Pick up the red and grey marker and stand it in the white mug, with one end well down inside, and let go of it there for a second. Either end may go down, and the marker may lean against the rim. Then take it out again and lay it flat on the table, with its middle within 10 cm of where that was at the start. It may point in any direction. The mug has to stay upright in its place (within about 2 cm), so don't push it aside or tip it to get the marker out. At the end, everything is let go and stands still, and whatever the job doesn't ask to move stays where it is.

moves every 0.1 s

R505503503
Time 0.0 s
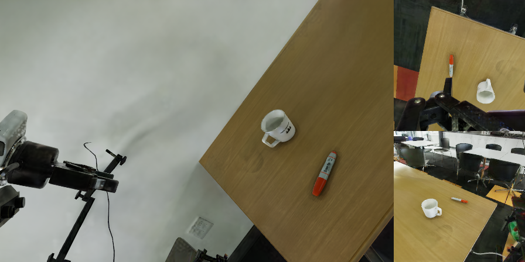C527 R405535316523597510425511566088e310484218

R511506506499500501500
R524515513498501502500
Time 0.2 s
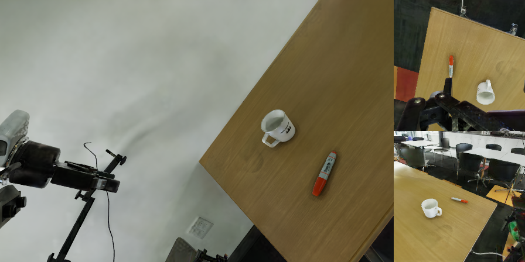C527 R405536317522597510425510566088e311483219

R537522520497501503500
R552533526496502505500
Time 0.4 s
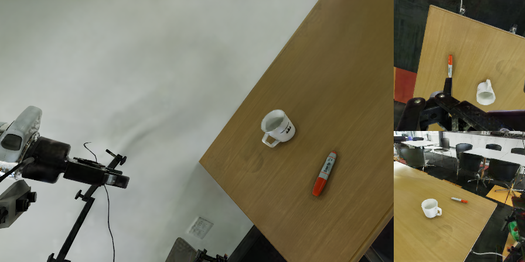C527 R407538319521597510425510566088e313481221

R563540529494502507500
R569545532492502509500
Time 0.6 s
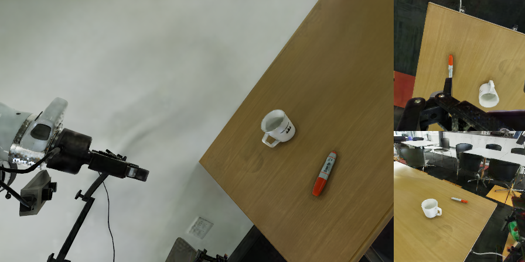C527 R415546323518598508426508567088e321472230

R572547534491502509500
R573550535490502510500
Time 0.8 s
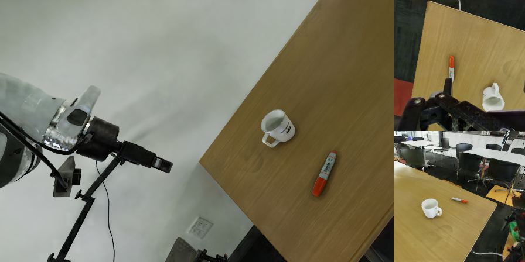C527 R424553327513599504427507568088e331465240

R573552535490502510500
R572554535490501510488
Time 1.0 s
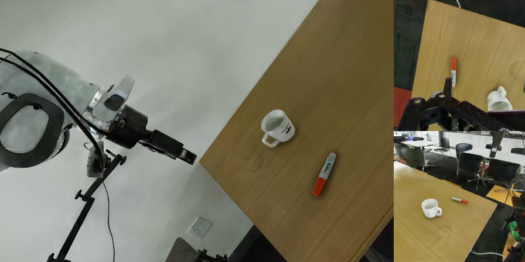C527 R430559331509600500427506568088e340461249

R571555535490501511488
R570557535491501511483
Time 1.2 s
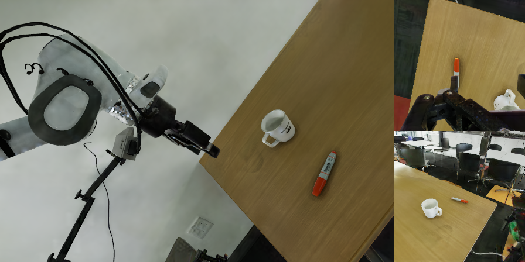C527 R441569335503600494427506569075e355460264

R568559536491502512492
R565561536492502512484
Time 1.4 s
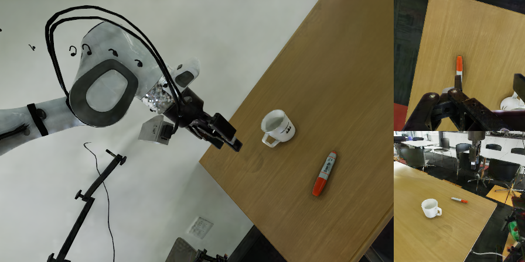C527 R449578340498599490428506569066e366462275

R562562534492502513492
R559563533492502513487
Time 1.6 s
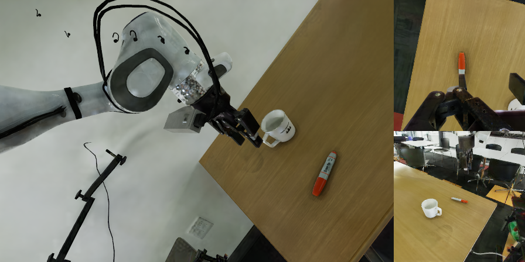C527 R457588344492599486429505570058e377468285

R557563531492502513493
R554564530492502513491
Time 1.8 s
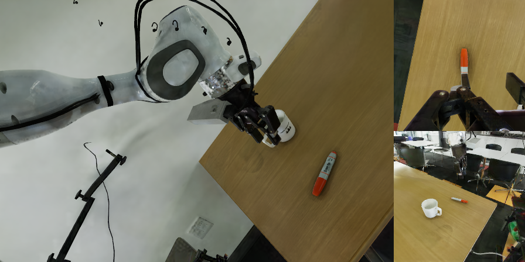C527 R462595347488598482429504570052e385474292

R552565529493502512500
R546564527494502511500
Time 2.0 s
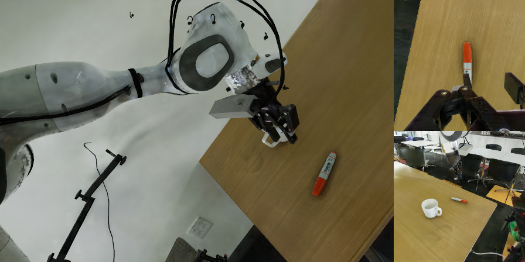C527 R470607350481596478430503571048e396486301

R542563524495502510500
R533558520497501509500
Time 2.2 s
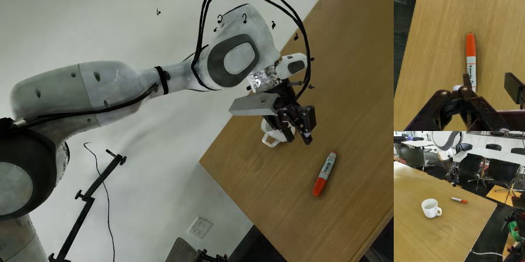C527 R475617352477594475431503572048e403498306

R527552518498501507500
R519542514499501505500
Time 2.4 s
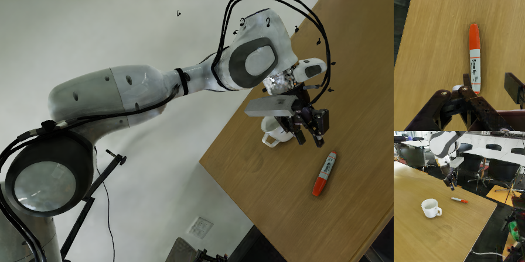C527 R478626354475593473431502572048e407507309

R514532511500501504500
R509519509501501503500
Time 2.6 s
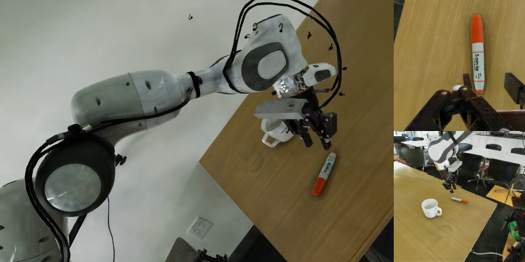C527 R479632355474592472431502572048e409514311

R506510507502501503500
R504502506502501503500
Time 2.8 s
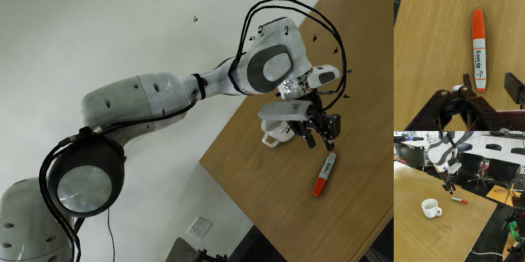C527 R480634355474592472431502572048e410516311

R502497505502500503500
R501495505502500502500
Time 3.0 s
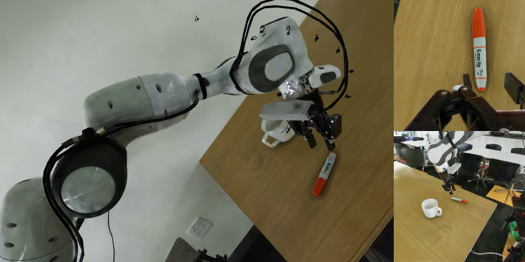C527 R480635355473592472431502572048e410517311

R500495504
R500495504
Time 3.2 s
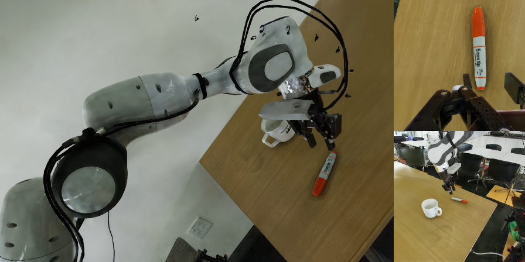C527 R480635356473592472431502572048e410518311

R500495503
R500496502
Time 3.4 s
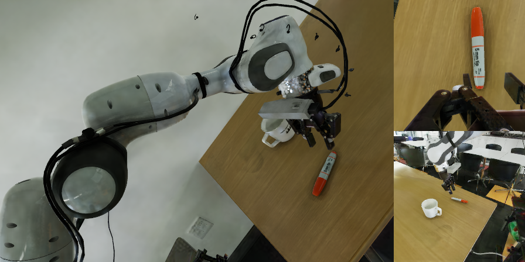C527 R480634356473592473431501572048e411518311

R500498501
hold
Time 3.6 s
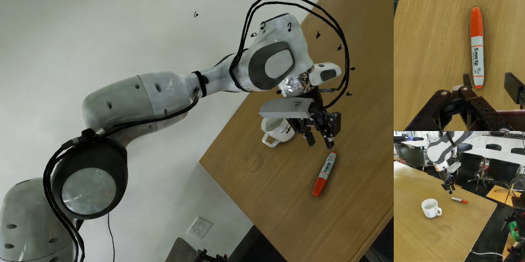C527 R481633356472592473431500572048e411518311

hold
hold
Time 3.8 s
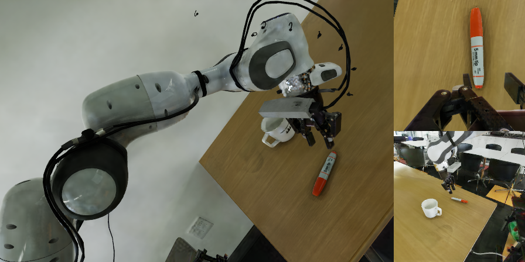C527 R480634356472592474431499572048e411518311

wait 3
R500505499
R499509499
R498520497
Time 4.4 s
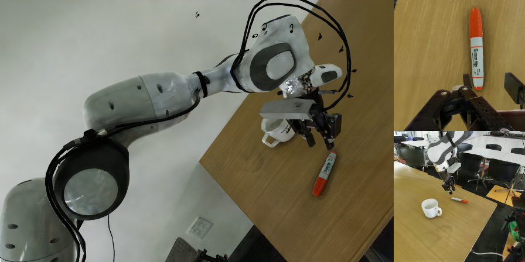C527 R480635356471592473431499572048e411518311

R498529497500499500500
R499534498
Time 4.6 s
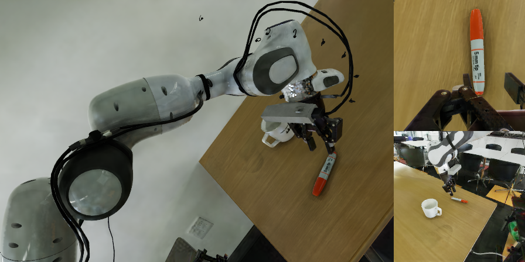C527 R479638355470591472431499572048e411520311

R501536499
R504531501502499498500
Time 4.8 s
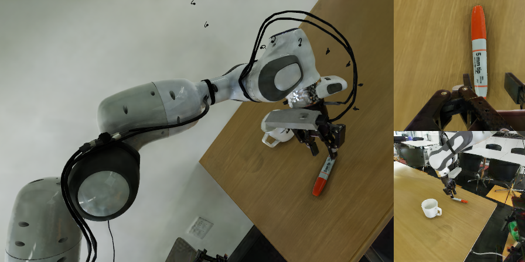C527 R478643354469591472431499572048e412523312

R505525502502499497500
R506517503502500497500
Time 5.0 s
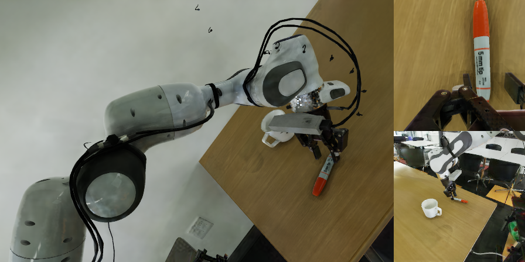C527 R478647354470591472430499572048e412525312

R507511504502500497500
R507506504502500498500
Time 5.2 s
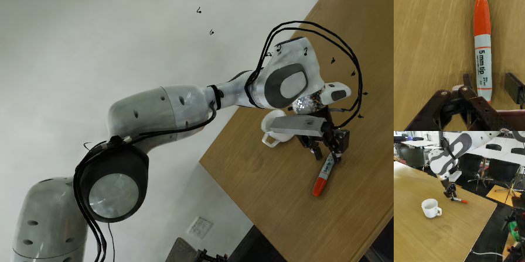C527 R478648354470591472430499572048e412526312

R506504504502500498500
R506503503
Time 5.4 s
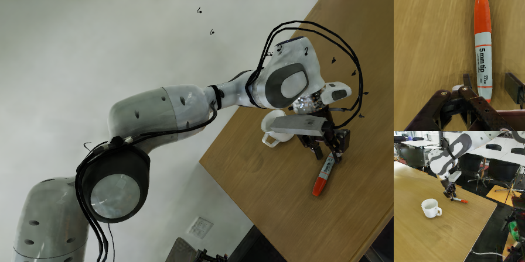C527 R478648354470591472430499572048e413526312

R505503502
R504503502501500498460
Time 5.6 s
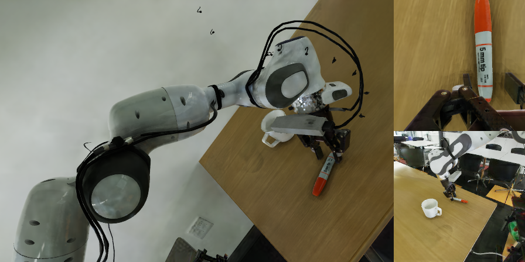C527 R478649354470591472430499572046e413527312

R503503502501500498460
R502503501501500498460
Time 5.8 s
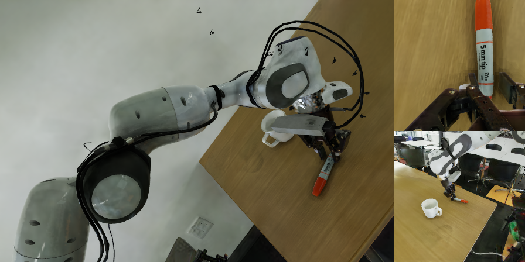C527 R479649355471592473430499572029e413527312

R501502501501500499465
R500501499500500500475
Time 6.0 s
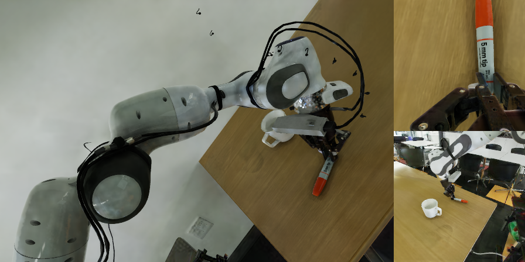C527 R479649355472592473430499572016e413527312

R499500499500500500484
R499500499500500500484
R499500499500500500484
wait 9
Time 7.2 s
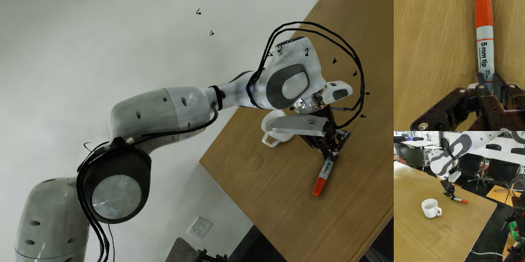C527 R479649355472592474430499572016e413527312

hold
hold
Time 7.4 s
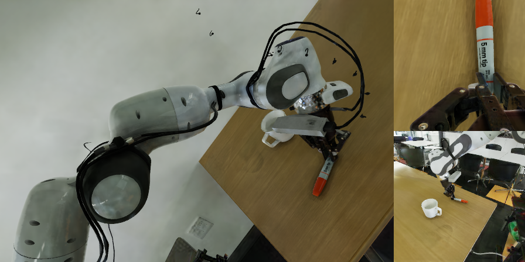C527 R479649355472592474430499572016e413527312

hold
hold
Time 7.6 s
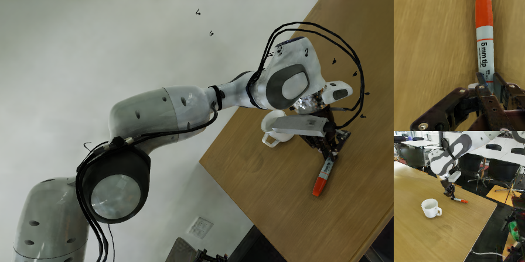C527 R479649355472592474430499572016e413526312

R499496499
R499493499
R499480501
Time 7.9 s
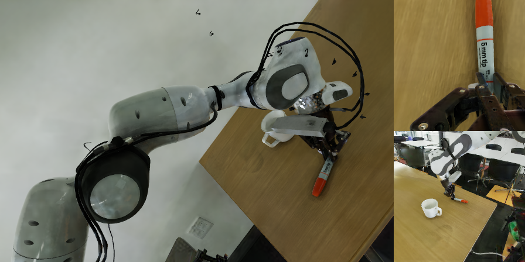C527 R479649355472592474430499572016e413526312

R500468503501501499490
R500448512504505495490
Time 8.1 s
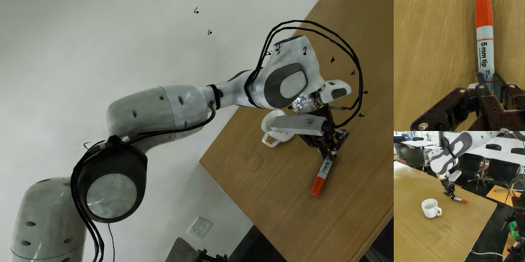C527 R480646355472593474431499572012e412523311

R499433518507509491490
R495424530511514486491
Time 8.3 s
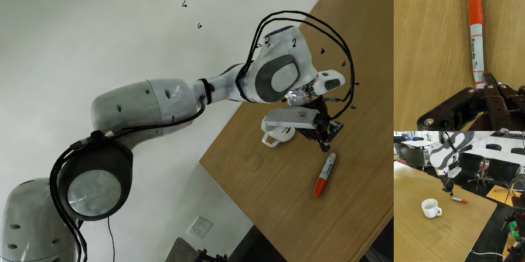C527 R481641358475594478432499573000e411519311

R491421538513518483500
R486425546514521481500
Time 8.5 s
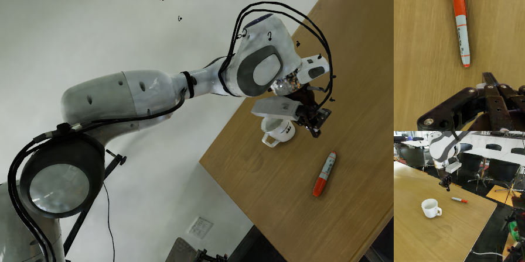C527 R483630364482597486438499578000e408509309

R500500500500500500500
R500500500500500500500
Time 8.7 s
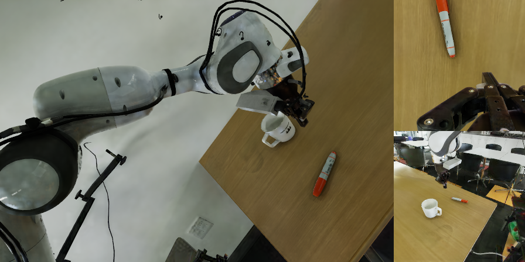C527 R481621370488599493443499582000e403500308

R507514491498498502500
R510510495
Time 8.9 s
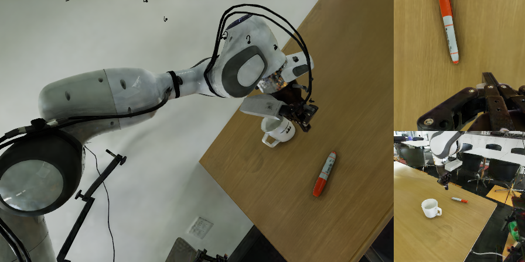C527 R480625367486599491442499581000e404501308

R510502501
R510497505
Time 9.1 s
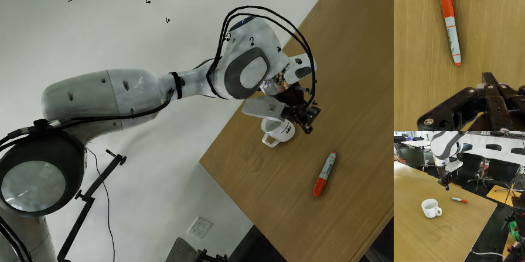C527 R480626367486599491442499581000e405502308

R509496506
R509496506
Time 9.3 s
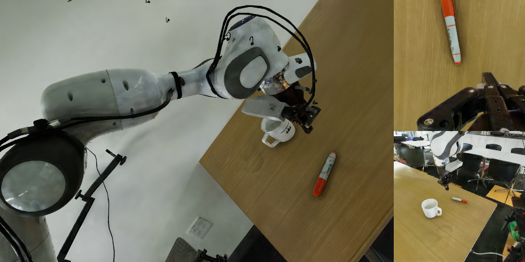C527 R480626367486599491442499581000e405502308

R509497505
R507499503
